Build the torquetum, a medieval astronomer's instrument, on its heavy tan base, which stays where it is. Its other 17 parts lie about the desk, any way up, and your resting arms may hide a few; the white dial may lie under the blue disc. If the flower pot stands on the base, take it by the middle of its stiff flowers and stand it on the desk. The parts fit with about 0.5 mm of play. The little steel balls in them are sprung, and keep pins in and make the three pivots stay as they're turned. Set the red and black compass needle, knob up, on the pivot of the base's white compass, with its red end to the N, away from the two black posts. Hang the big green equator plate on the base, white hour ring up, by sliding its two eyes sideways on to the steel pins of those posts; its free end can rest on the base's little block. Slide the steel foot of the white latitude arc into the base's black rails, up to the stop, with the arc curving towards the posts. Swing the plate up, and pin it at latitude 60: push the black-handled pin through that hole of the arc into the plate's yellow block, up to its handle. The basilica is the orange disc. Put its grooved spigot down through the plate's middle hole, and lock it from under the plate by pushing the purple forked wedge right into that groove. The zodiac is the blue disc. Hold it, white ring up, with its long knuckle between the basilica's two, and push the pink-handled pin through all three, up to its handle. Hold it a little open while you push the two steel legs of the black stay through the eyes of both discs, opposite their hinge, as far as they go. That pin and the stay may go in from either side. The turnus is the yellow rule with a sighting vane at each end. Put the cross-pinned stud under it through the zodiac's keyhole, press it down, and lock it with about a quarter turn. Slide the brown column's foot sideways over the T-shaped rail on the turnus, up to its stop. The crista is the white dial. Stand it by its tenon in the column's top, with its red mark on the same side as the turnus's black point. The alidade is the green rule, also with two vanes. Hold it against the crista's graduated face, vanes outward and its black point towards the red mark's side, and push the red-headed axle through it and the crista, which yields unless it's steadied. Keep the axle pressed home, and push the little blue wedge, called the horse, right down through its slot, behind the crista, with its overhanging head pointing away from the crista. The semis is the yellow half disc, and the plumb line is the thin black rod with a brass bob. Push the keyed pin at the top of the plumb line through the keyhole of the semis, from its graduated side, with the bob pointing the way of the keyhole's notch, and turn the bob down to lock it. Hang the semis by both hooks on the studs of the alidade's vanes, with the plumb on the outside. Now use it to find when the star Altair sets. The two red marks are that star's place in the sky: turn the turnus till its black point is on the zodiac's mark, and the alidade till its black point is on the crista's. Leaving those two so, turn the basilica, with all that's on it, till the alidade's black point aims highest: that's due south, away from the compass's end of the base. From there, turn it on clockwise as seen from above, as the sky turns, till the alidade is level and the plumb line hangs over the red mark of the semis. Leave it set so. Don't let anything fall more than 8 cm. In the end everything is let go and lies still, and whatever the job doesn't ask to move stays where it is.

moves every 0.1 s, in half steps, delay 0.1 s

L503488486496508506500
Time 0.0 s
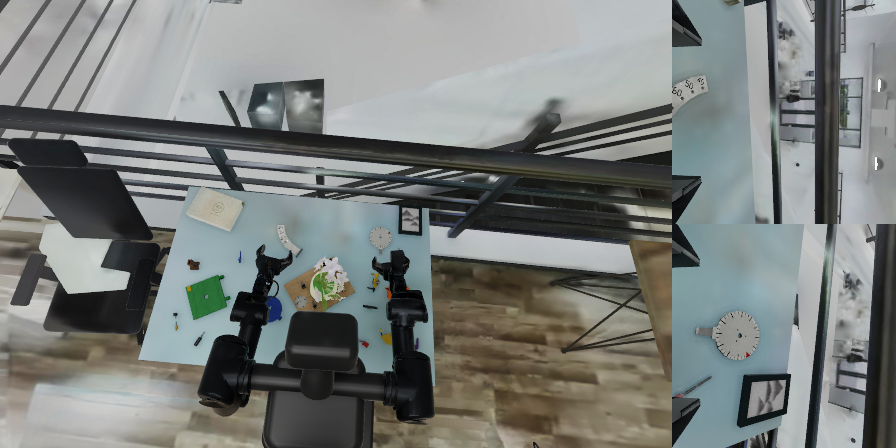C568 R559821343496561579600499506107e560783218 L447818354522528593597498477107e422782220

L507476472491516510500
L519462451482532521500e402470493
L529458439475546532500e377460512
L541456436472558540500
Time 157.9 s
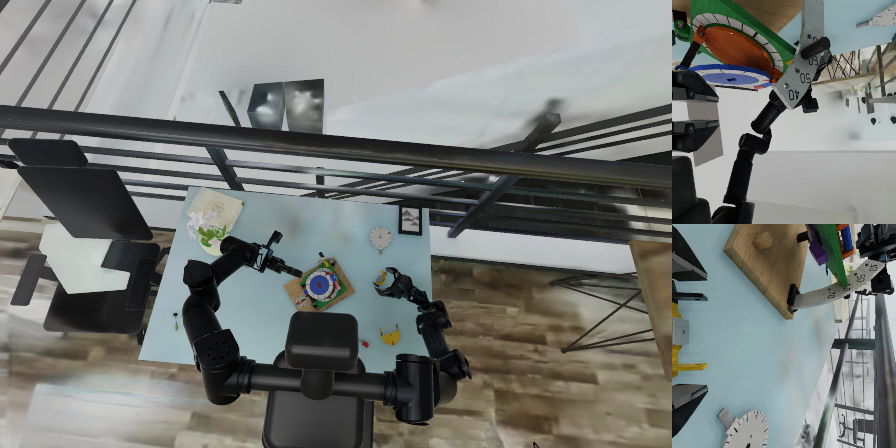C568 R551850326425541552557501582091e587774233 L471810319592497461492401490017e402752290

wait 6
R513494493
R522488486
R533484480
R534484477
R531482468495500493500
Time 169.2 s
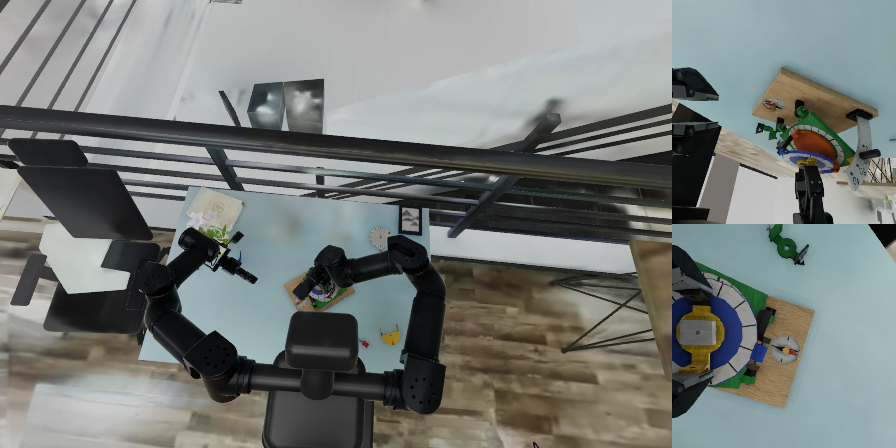C568 R487821310490599487423500564070e562721301 L421819316573555461551417478022e380734282

R503502501497462497490 L377518538526466548510
R501500504497462497490 L377518536526464550508
R501500504496462495490e487510500 L378518533525466551510
R501500504498460494490e487518498 L378518533525466551506
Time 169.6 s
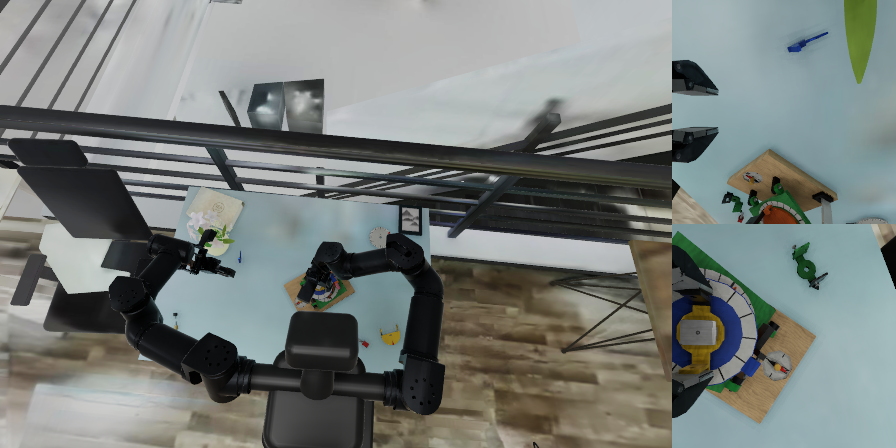C568 R487821310495598483410503543070e561720302 L399824323557581486579442481031e371728273

R498502501497462497490 L381520534526468548506e477490453
R499502503497462497490 L377522531523470545500
R501500504497462497490 L382524527520472539500
R501500504499462496490e480524497 L382524527517474536500
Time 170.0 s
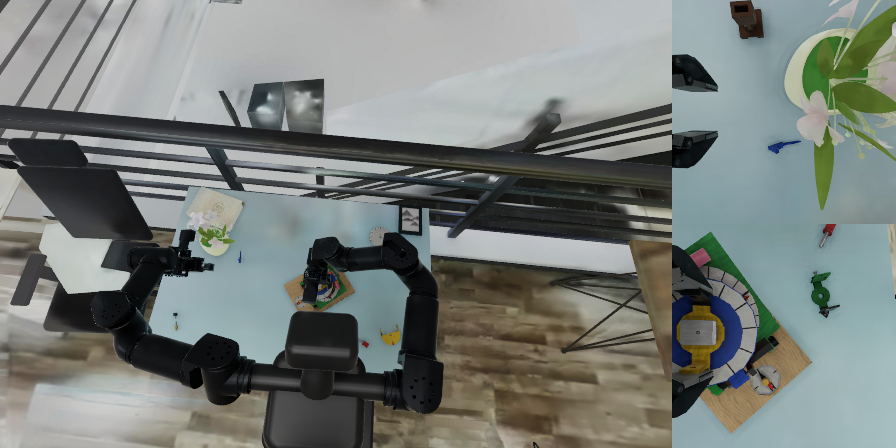C568 R487821310504598480401507512070e556723302 L370829331520597515598480496039e367725264

R499500504499462496490e479532495 L397520522512482528500
R496502501495462498490 L416518520509486518500
R497502503497462497490 L444514516506492511500
R497502503499462496490 L458512509503496508500
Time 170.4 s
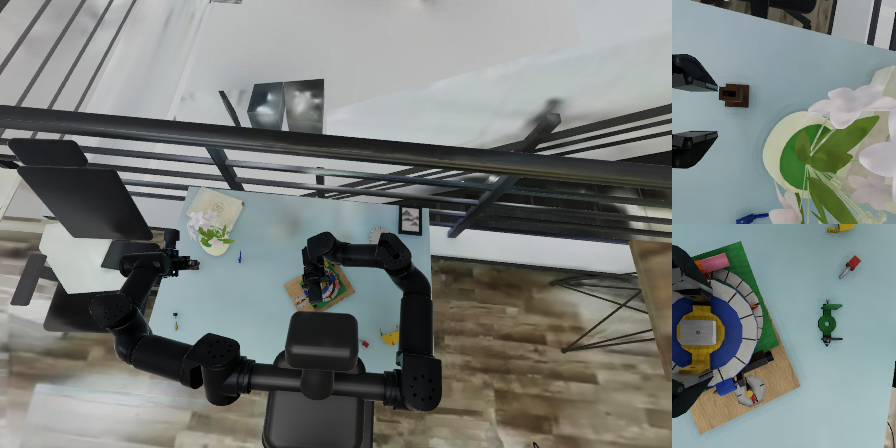C568 R488821310512597480402508483070e551727301 L351832336500597524600498507039e367726263

R499500503499462496490e468528492 L482506504
R499500504497464497490e478560480 L497504503
R496502499496476499490 L503502503
R494504500498484501490 L503502503
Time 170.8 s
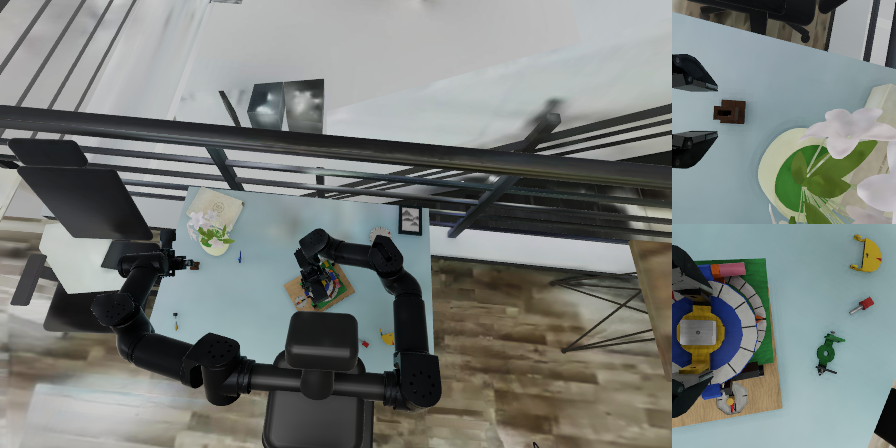C568 R488820310520596482410510457070e545733300 L347833337497597525600501508039e367727264

R496502501500492500516e495544480
R496502499498500501516
R497500499498502501515
R498498501500500500505
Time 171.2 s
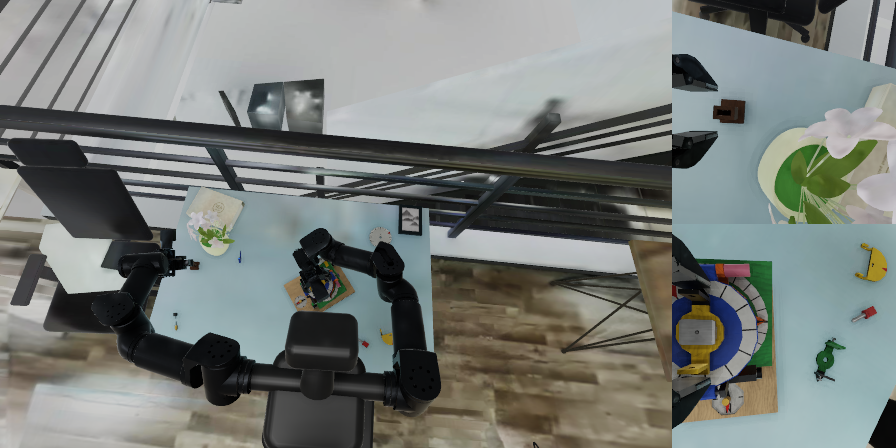C568 R488821310521596483413511452083e544740297 L347833337497597525600501508039e367727264

hold
hold
hold
hold
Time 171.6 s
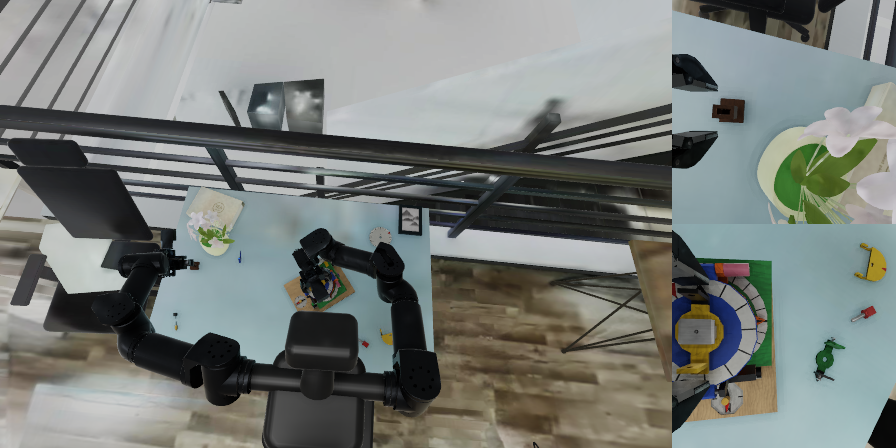C568 R488821310521596483413511452085e544741296 L347833337498597525600500508039e368728265

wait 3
L499514504502504499500
L500528511502510499500
L499542509500508500500
L499546509
L499538504
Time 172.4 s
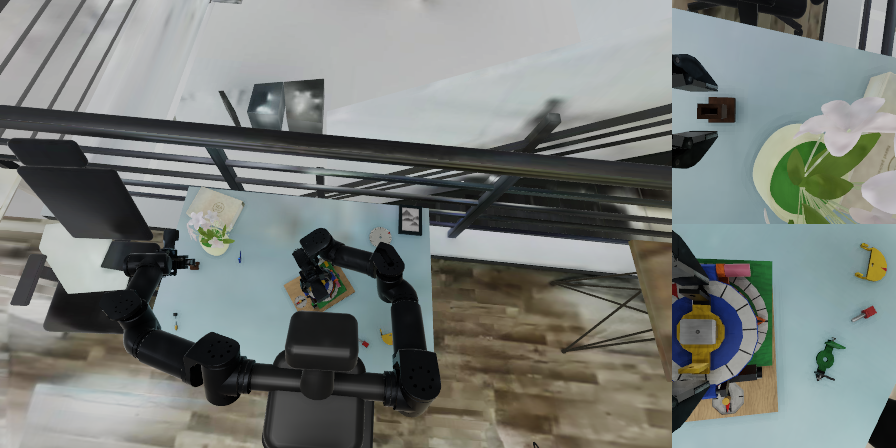C568 R488821311521596483413511452085e544741296 L347839340499596527600500503039e370731268

L501530502
L498516501498500501460
L499506496498500501460
L499500496500500500472
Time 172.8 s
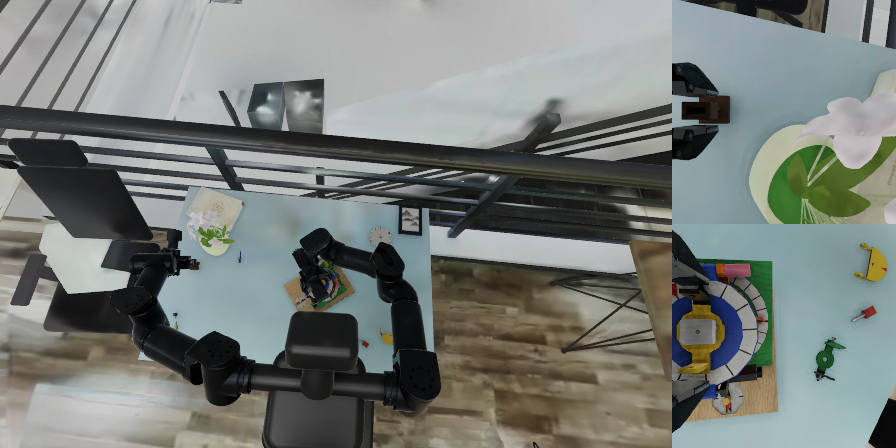C568 R488821311521596483413511452085e544741296 L347843341499597526600500503022e373735271

L499500498500500500484
L497500497500500500484
L499500496500500500484
hold
L497500497
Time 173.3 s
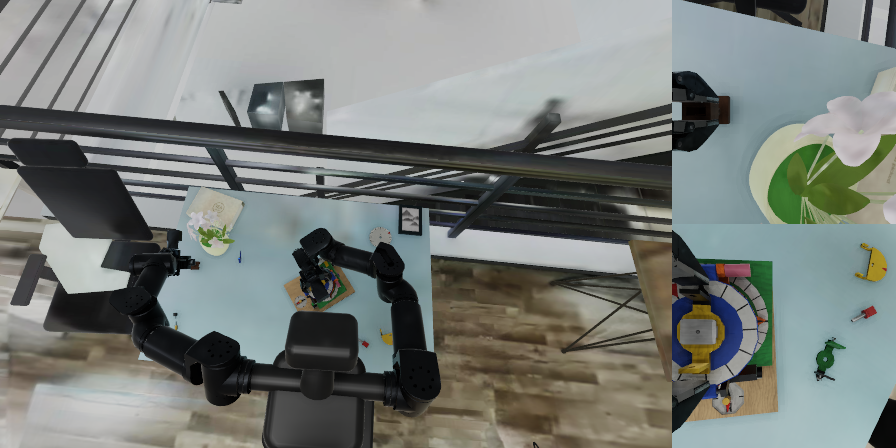C568 R488821311521596483413511452085e544740296 L347843341499596527600500503016e373735270

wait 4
R496486501 L499486498
R493474505 L499472498
R490464508 L511448500499504498490
R490462508 L524432502501508496490
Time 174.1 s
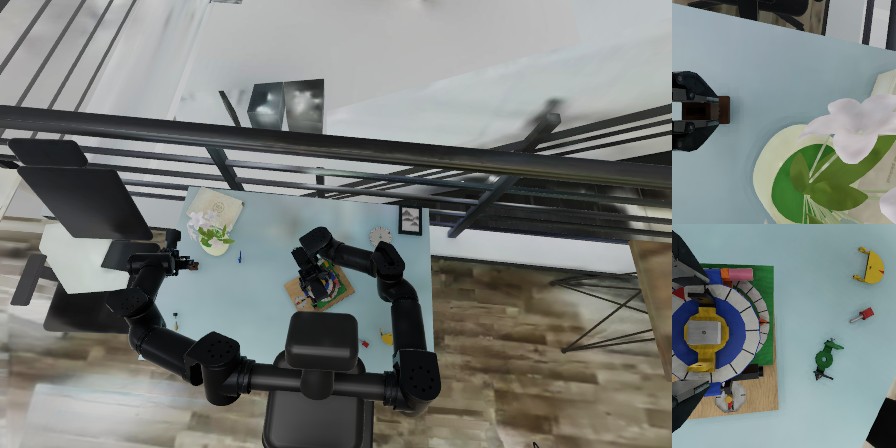C568 R487817311521596483413511452085e544739297 L347840339499597525600500502016e371732269

R491452510494510508500e514464514 L565422502503516490490
R492446513490520512500e525462517 L597422497502522489490
R519456529481540524500 L619430494503524490490
R532472531472558535500 L623436492504524492490
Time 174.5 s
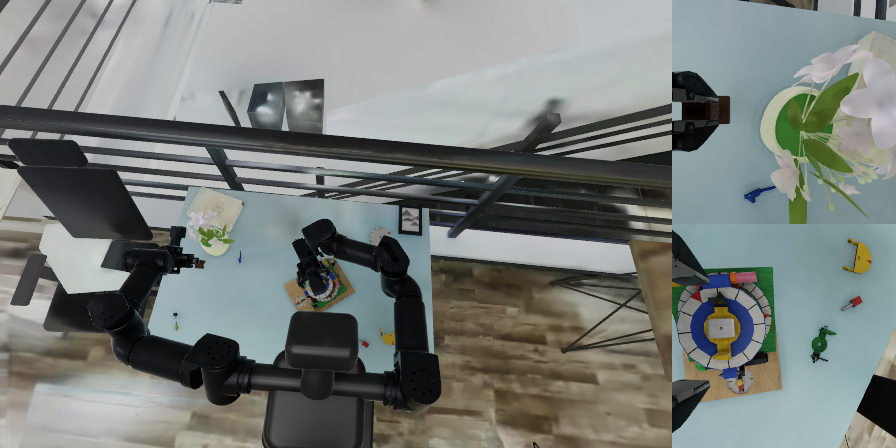C568 R485808313511596475408501461085e549735299 L361826338508596525599494491016e366724262

R556492537472570540500 L626442491503526490490
R562506535474572539500 L627446493502526493490
R570518536478574540500 L628450490502526495490
R575524537482576538500 L630450490504526494490
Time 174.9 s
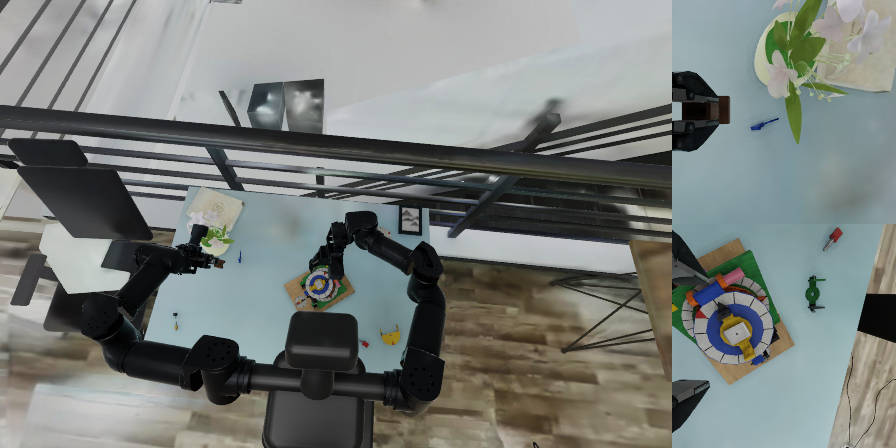C568 R493805320469587462405470509085e570738294 L386816336517596524596490474016e364719259

R586528537487576534500 L628452488504526494490
R590530538491578533500 L630456490503528497490
R587530535496568525500 L635460490503530497490
R584530532500556519500 L637460491505530496490
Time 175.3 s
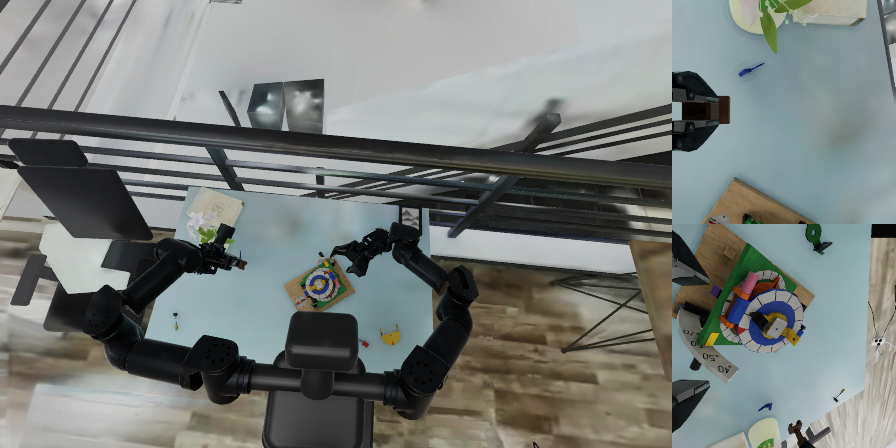C568 R505808329435573481430451553085e591743281 L408809333522595522591488460016e364719261

R559518523502538512500 L636462488506530498490e524540542
R548516515499524504500e525510463 L638464487506530500490e533548550
R521506505499510503500e508510480 L640472482506530498490
R508504499 L638474482508532497490
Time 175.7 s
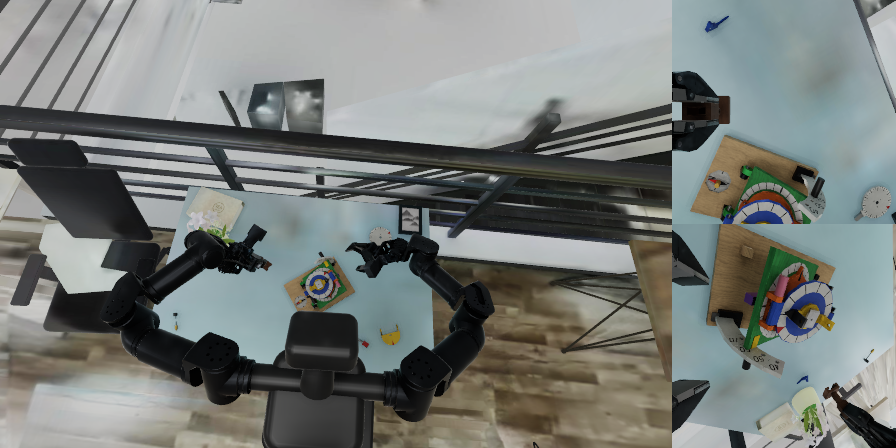C568 R518812335426567503453445570085e600745270 L437801330527594519579490440016e370727271

L636476483508534499490
L637482479509534501490
L630492477510534503490
L621500476510534503490
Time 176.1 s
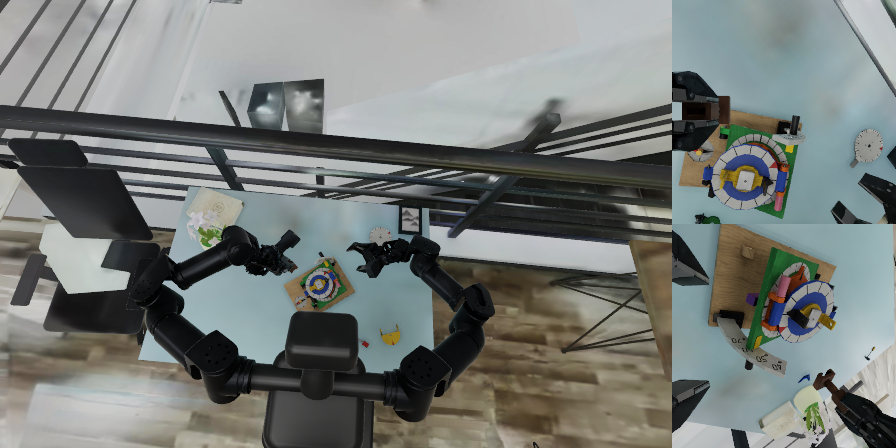C568 R519812335425566503454445570085e601745269 L464798326530593519564494423016e382734284

L589512477508530504490
L563522482508524504490
L534528483503514503490
L519528482e508500506
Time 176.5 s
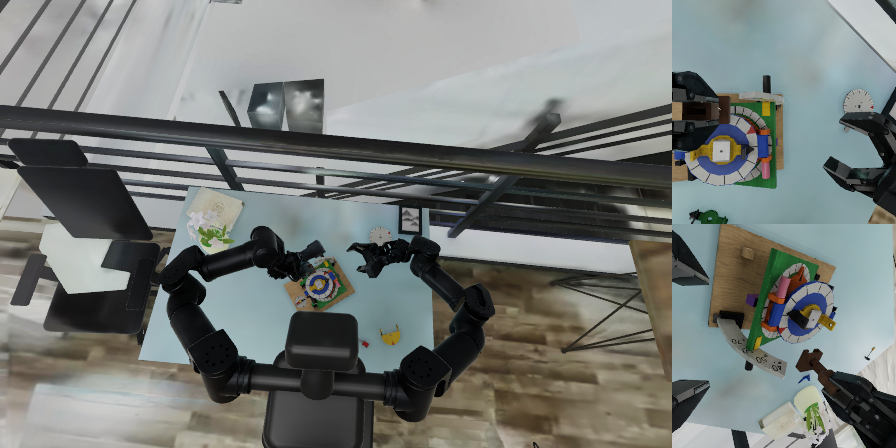C568 R519812335425566503454446570085e601745269 L480800323532593518549501413016e393739293

L508528487e499496503
L505524490
L504514492
L504506494
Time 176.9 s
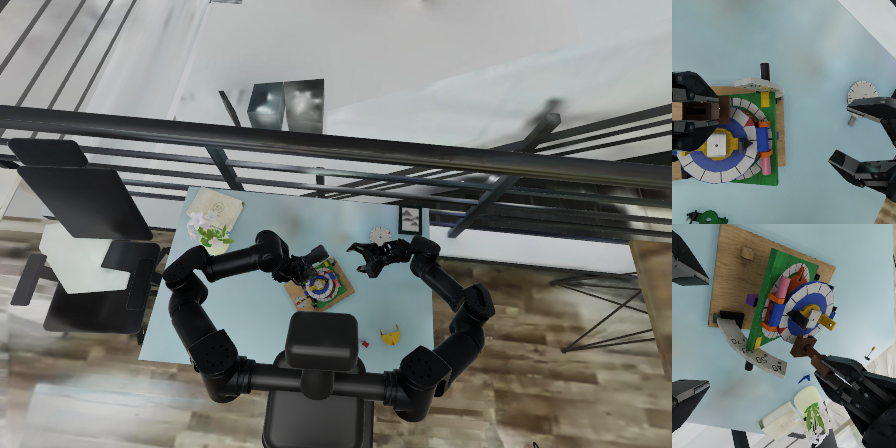C568 R519812335425566503454446570085e601745269 L482805321531593518548501412016e395739293

L503500497
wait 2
L502500495
L506502492
L506504492
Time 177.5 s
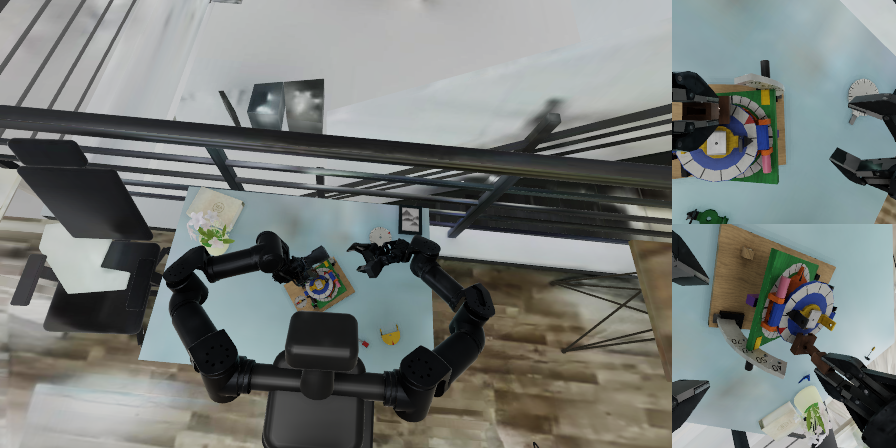C568 R519812335425566503454446570085e601745269 L482806320531593518548501412016e395740293

L507504489
L504502492
L502502495
L503502497
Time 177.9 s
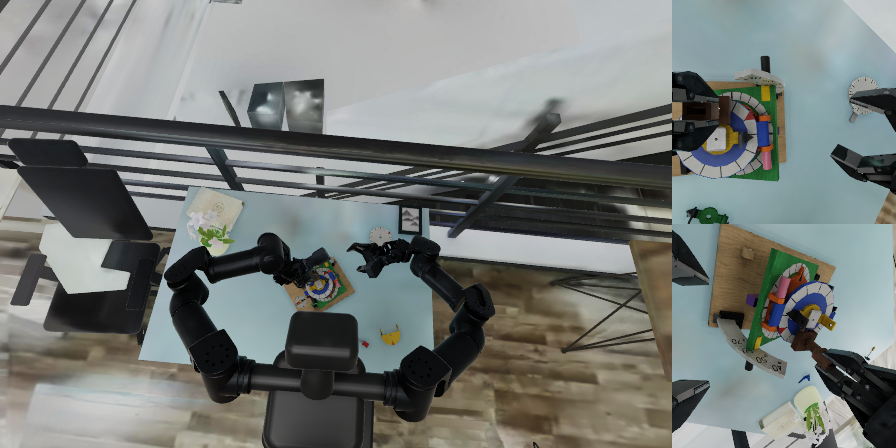C568 R519812335425566503454446570085e601745269 L483806319531593518547501412016e395740293

L504502494
L504502494
L504500492e497490503
L504500492e497490503
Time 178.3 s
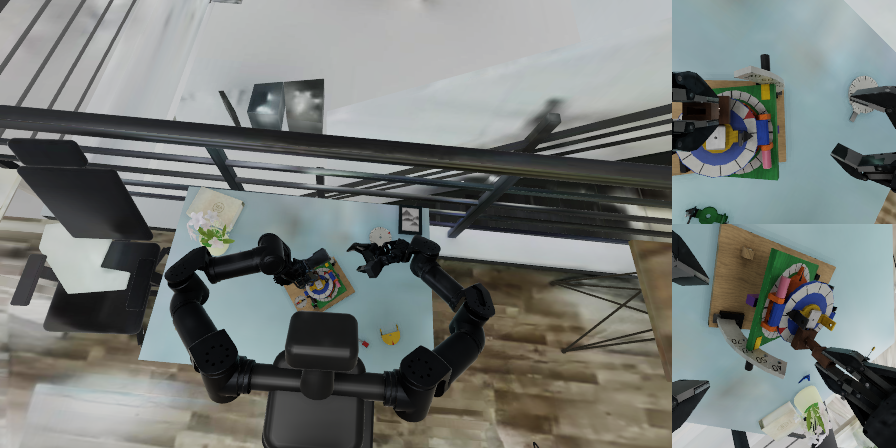C568 R519812335425566503454446570085e601745269 L484806318531593517548500412016e395741293

L501500496
L501500496
L502500495
L502500495
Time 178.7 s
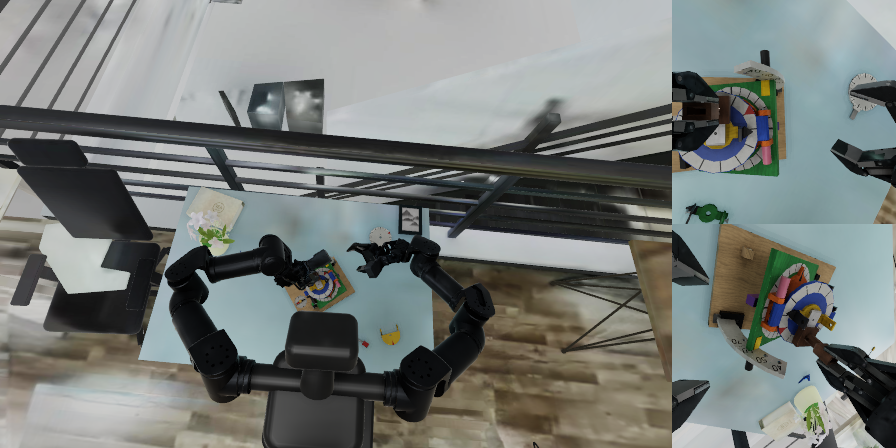C568 R519812335425566503454446570085e601745269 L484806317531593518547501412016e395740294

hold
hold
hold
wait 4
L502500495502498499490
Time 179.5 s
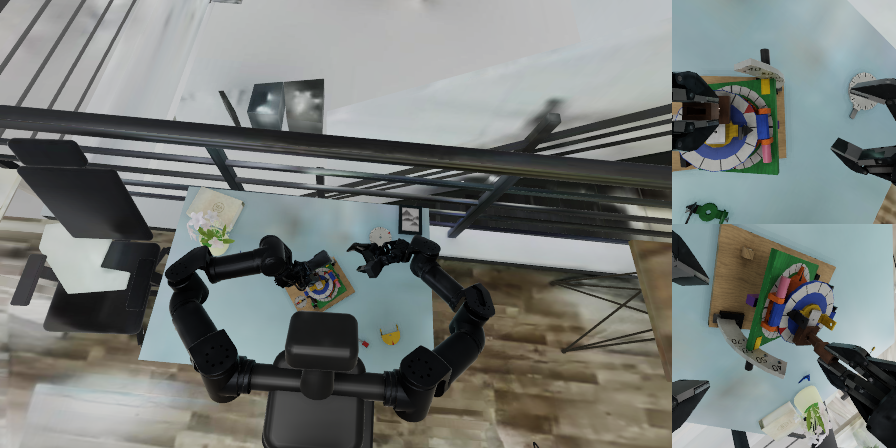C568 R519812335425566503454446570085e601745269 L484806317531593518547501412016e395740294

L504500492
L504500488
L505500490
L507500489
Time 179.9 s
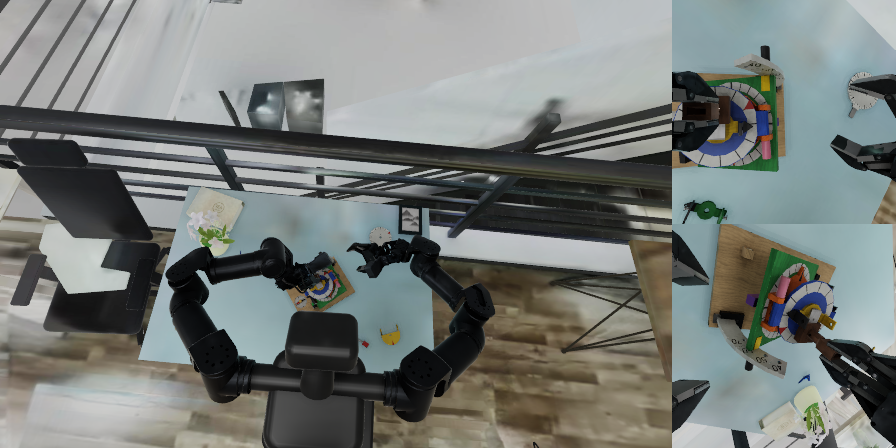C568 R519812335425566503454446570085e601745269 L485806315531593519548501412016e395740293

L506500487
L507500489
L508500487
L508500487
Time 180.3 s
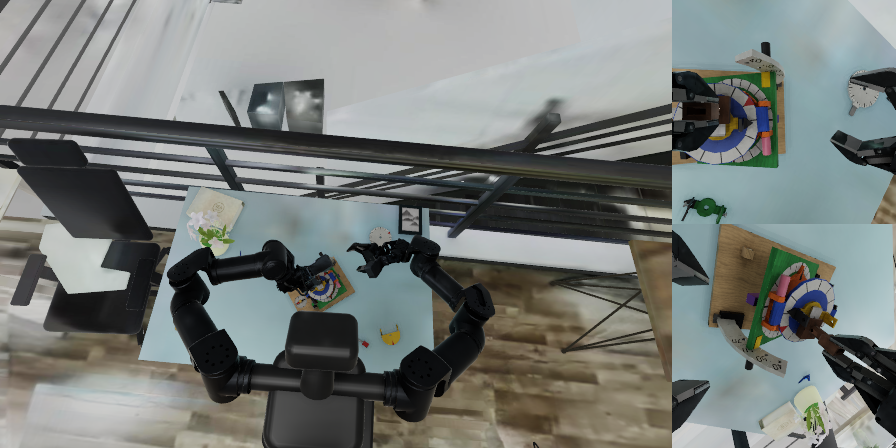C568 R519812335425566503454446570085e601745269 L486806313531593519548502413016e396741293

L507500485
L507500485
L509500484
L507500489
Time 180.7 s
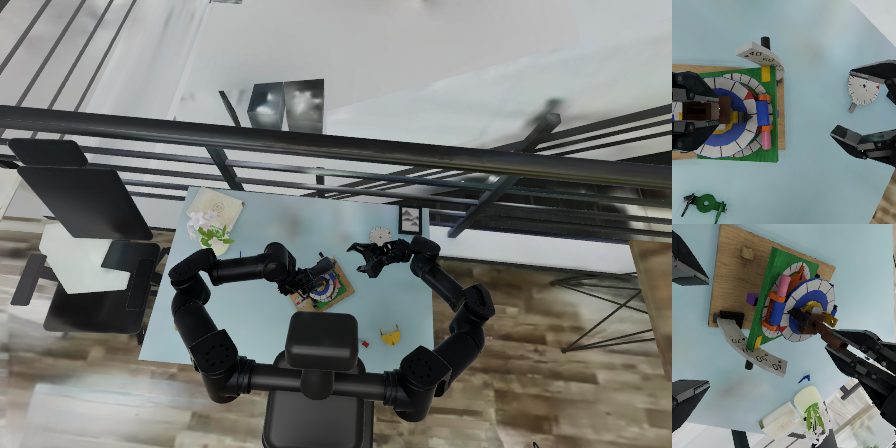C568 R519812335425566503454446570085e601745269 L487806311531593519549502413016e396742293

L504500494
hold
hold
L502500495500498500490
L504500492503496501490
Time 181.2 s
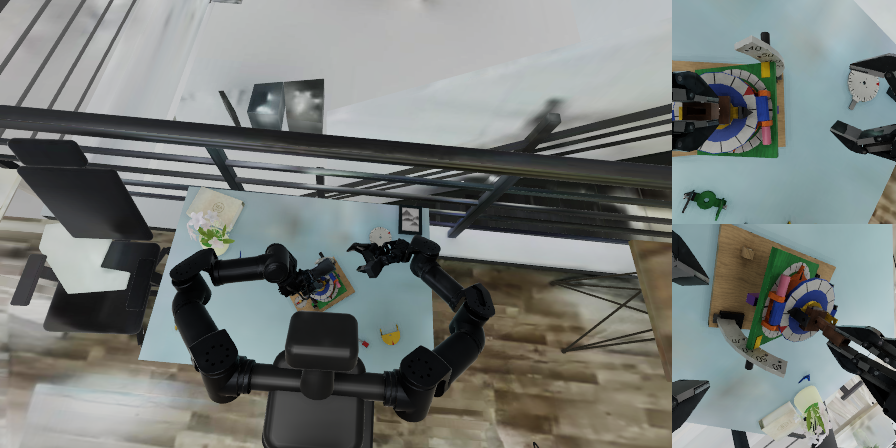C568 R519812335425566503454446570085e601745269 L488806310531593519549502413016e397742293

L504500494
L503500497
hold
hold
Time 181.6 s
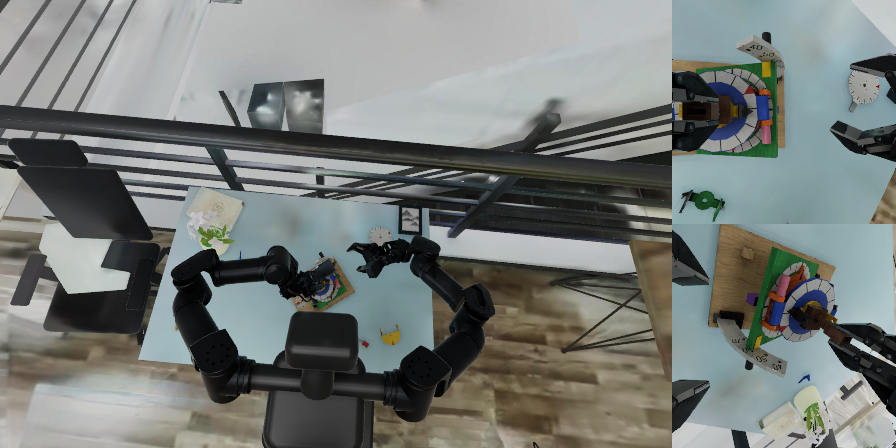C568 R519812335425566503454446570085e601745269 L488807310530593521550503413016e397743293

L502500499498500501516
L502500499498500501516
L500500500500500500514
L495500504502500499505
L495500504
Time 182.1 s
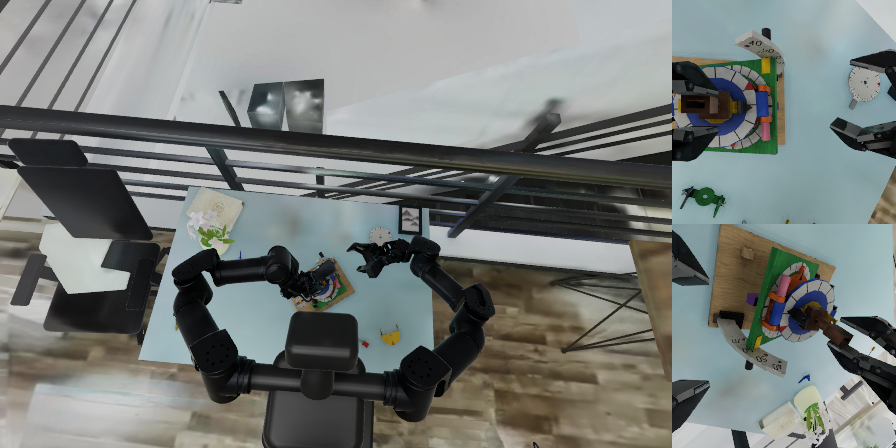C568 R519812335425566503454446570085e601745269 L489807309531593519549502413030e398743293

L497500503
L498498505
R515514507504496494500 L492486503
R531528515508492487500 L489472500
